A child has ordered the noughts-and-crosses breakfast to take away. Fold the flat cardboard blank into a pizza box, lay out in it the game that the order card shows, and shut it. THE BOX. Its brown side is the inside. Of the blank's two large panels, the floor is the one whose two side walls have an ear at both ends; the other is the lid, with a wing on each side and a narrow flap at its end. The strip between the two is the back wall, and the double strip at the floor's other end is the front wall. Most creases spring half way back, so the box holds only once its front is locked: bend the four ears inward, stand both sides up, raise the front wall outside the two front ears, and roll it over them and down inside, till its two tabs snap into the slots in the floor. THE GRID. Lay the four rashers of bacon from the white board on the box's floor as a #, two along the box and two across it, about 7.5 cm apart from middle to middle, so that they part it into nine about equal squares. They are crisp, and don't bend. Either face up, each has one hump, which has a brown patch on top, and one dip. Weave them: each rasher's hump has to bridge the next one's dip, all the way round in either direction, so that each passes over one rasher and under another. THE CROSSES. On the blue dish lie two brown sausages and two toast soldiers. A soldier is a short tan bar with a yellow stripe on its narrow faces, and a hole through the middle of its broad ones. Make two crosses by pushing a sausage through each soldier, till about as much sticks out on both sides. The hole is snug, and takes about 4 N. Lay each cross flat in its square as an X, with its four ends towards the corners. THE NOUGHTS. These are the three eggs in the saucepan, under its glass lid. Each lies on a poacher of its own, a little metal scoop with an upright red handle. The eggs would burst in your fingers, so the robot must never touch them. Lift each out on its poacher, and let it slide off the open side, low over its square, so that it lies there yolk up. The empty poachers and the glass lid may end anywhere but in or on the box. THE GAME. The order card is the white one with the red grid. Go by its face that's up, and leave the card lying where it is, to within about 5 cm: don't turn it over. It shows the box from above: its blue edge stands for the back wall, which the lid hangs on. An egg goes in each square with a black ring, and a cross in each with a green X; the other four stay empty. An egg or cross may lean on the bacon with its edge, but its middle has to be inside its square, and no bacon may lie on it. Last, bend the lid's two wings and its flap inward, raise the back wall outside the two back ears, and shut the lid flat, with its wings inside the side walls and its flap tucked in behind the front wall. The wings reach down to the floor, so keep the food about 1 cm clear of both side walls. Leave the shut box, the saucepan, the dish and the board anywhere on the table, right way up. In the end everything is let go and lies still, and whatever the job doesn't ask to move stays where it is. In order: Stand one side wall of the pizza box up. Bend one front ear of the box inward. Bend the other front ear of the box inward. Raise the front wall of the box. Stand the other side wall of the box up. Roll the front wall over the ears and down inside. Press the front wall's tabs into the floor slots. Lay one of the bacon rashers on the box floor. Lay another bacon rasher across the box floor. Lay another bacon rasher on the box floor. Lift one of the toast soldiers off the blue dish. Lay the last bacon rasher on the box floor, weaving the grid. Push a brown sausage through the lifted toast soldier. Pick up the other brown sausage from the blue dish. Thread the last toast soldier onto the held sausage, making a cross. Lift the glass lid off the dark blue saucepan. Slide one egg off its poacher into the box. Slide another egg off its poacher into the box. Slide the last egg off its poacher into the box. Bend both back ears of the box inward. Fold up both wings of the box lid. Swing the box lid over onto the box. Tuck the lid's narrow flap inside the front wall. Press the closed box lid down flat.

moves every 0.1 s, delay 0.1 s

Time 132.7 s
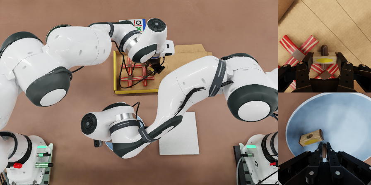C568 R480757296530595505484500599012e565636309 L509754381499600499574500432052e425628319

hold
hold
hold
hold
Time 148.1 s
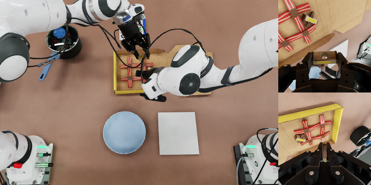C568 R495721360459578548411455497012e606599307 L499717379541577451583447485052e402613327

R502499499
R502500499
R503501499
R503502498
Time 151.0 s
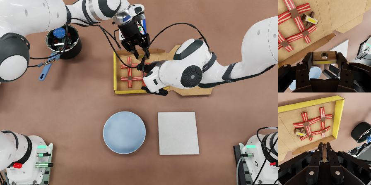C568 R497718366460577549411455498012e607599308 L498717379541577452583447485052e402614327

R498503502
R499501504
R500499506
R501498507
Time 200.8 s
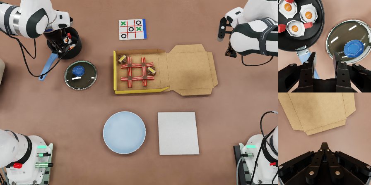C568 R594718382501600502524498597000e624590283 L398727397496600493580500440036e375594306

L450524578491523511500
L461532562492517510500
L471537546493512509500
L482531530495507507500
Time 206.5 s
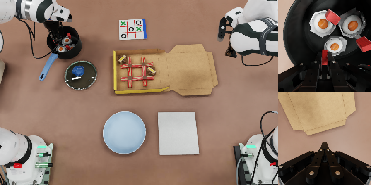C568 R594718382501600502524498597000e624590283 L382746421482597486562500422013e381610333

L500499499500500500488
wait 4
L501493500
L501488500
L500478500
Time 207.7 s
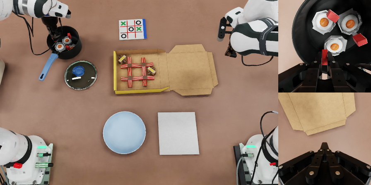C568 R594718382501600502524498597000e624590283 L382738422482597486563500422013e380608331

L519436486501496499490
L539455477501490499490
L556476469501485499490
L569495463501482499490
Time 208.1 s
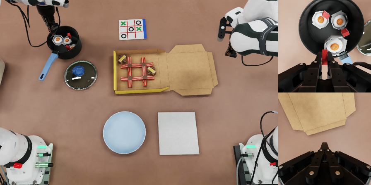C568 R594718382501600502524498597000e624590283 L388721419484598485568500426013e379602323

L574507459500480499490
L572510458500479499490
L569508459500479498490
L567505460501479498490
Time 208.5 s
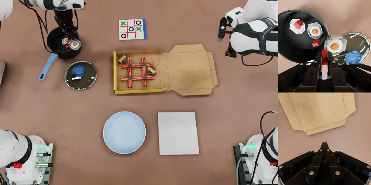C568 R594718382501600502524498597000e624590283 L413722408487598483583501444013e384601320

L566504461501479498490
L567504462501478498490
L567505463501478498490
L567506464500478498490
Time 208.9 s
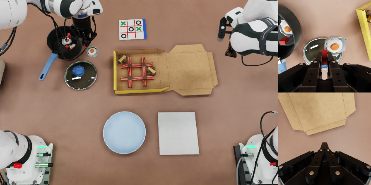C568 R594718382501600502524498597000e624590283 L432723399491598481592501461013e388601318

L567507465500479499490
L568509466500479499490
L570511468500478499490
L568513472499479499490
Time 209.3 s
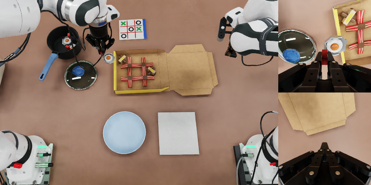C568 R594718382501600502524498597000e624590283 L454724386496598479599501484013e393602315

L566515475499480499490
L550521485499485499490
L536527492499489499490
L521523499499493499490
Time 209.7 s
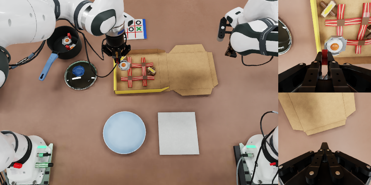C568 R594718382501600502524498597000e624590283 L469726379499598478600501499013e398604315

L512517503499495499490
L508509504500497499490
L507504503
L506502503
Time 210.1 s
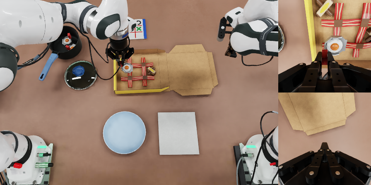C568 R594718382501600502524498597000e624590283 L472731378499597477600502503013e401606318

L506502502
L505503501
L503503501
L502503501
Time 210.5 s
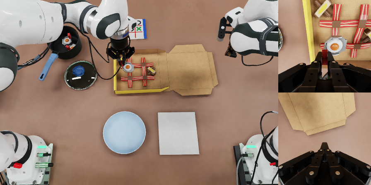C568 R594718382501600502524498597000e624590283 L473731379500597477600500504013e401606318

L501502500
hold
hold
hold
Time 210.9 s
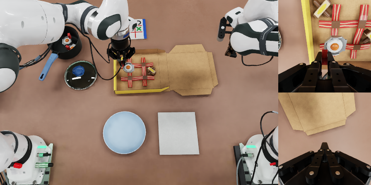C568 R594718382501600502524498597000e624590283 L473732379500597478600501504013e402607318

hold
L501506500499500503490
L503513500499500507490
L505517500499500512490
L506519501499501517490
L506516504500502519490
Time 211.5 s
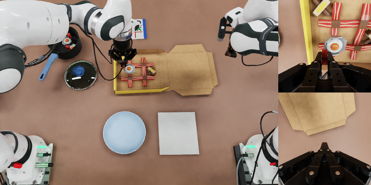C568 R594718382501600502524498597000e624590283 L474734378496597476600506506013e405609319

L506512507500502520490
L504508509501502518490
L503504510501502517490
L501501510501502516490
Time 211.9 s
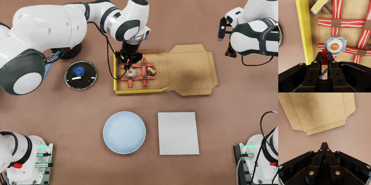C568 R594718382501600502524498597000e624590283 L478738376478594474597524505013e414618322

L500499510501502515490
L499498511501502513490
L498498511502502511490
L497498510502501511490
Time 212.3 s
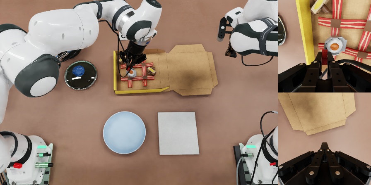C568 R594718382501600502524498597000e624590283 L480738376469591474594533504013e419624324

L496498510502501510490
L496498509501501510490
L497498510501502510490
L496498510502502509490
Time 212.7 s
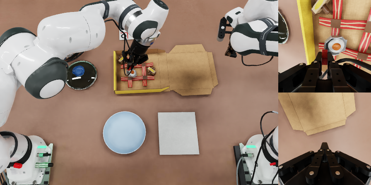C568 R594718382501600502524498597000e624590283 L481738376462588473591541504013e423630325

L496498510502502508490
L494497509502501507490
L492496509502501506490
L490492510502501505490
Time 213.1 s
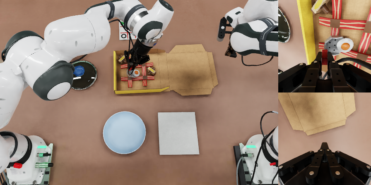C568 R594718382501600502524498597000e624590283 L482738377458587473590544504013e425634325

L488489509502501504490
L484481509502501500490
L480475507503501497490
L473466510502502495490
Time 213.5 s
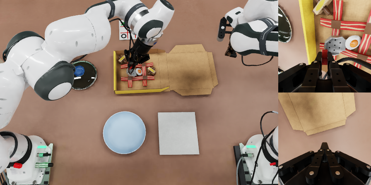C568 R594718382501600502524498597000e624590283 L482737378459587474590544505013e424633325

L466460511501502494490
L447468520500502490490
L433480528500502486490
L420493532500502483490
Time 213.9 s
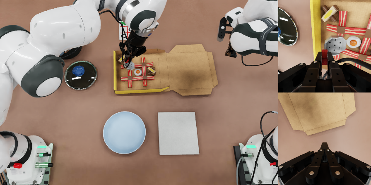C568 R594718382501600502524498597000e624590283 L477729384465591476593537505013e418625325

L415501529499501482490
L415503525499501481490
L419504522499501481490
L428508518500502482490
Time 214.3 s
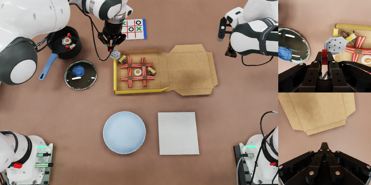C568 R594718382501600502524498597000e624590283 L452731401485596477598517506013e403614327

L436513516500502483490
L457519505500502487490
L474524497500503491490
L490516490500503494490
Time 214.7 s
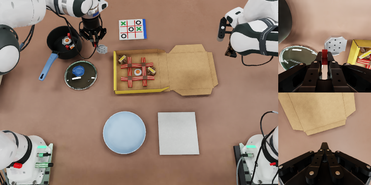C568 R594718382501600502524498597000e624590283 L437736408498597477600504507013e394611329

L499508488500503496490
L501502489500503497490
L499500491500503498490
L498499492500503498490
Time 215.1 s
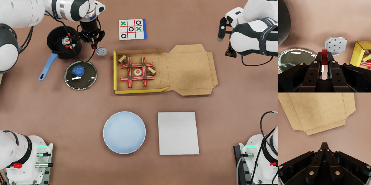C568 R594718382501600502524498597000e624590283 L436739407500597478600502507013e393611329

L497499492
L496498492
L496497493
L497495495
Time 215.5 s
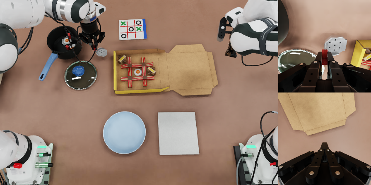C568 R594718382501600502524498597000e624590283 L436740406500597477600501504013e393610329

L498495497
L499496499
hold
hold
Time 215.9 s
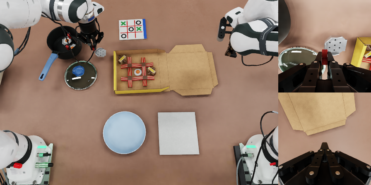C568 R594718382501600502524498597000e624590283 L435738405501597478600500504012e392609328

L501502501
L501502501
L501502501
L501502502
L501502502
L501502502
L501502502
L501502502
L501502502
L501502502
L501502502
L501502502
L501501502
hold
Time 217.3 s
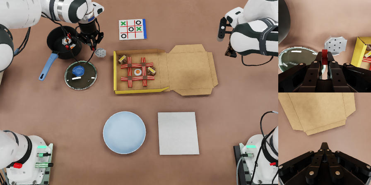C568 R594718382501600502524498597000e624590283 L435739405501597477600500504013e392609328

L501500502
L501499502
hold
hold
hold
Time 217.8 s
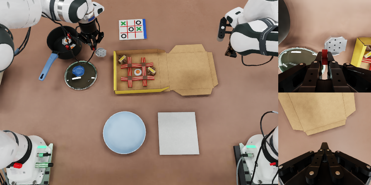C568 R594718382501600502524498597000e624590283 L435739405501597478600500504012e392609328

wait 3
L500508499
L500517499
L500520500
L500521501
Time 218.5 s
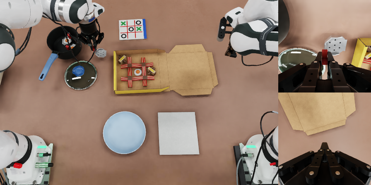C568 R594718382501600502524498597000e624590283 L435741405501597477600500504012e392610329

L501516501
L502511501
L502506502
L502503502
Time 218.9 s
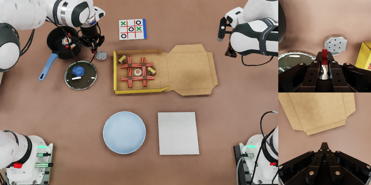C568 R594718382501600502524498597000e624590283 L435746405500597477600501504012e393612331

L502501501
L502501501
L502500501
L502500501
L502500501501500500524
L501501500501500500524
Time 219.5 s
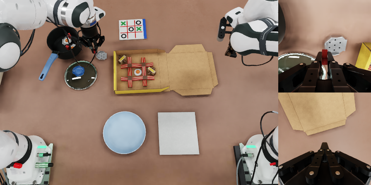C568 R594718382501600502524498597000e624590283 L435746405501597477600500504012e394613331

L501501500500500500524
L500501499500500500514
hold
hold
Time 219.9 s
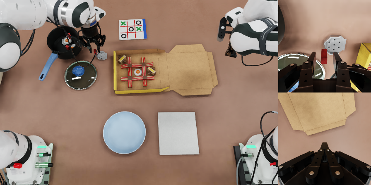C568 R594718382501600502524498597000e624590283 L436746406501597477600500504036e394613331

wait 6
L500494500
L500489500
L500478499
L500468499
L493461499501510497500
L485458498501519494500
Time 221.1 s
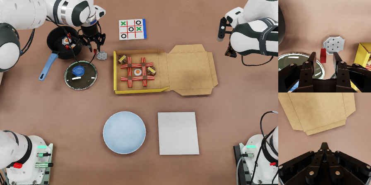C568 R594718382501600502524498597000e624590283 L436743407501598478600499503036e392611330

L475464499502531491500
L465472497503538489500
L459480495504541488500
L458484494505543487500
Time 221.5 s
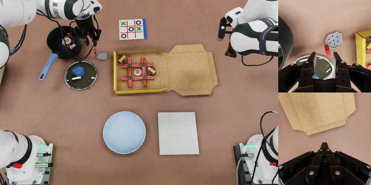C568 R594718382501600502524498597000e624590283 L432735409504598480596490473036e389608327

L460486494506543487500
L462486494507544487500
L464485494508544488500
L465485494509544488500
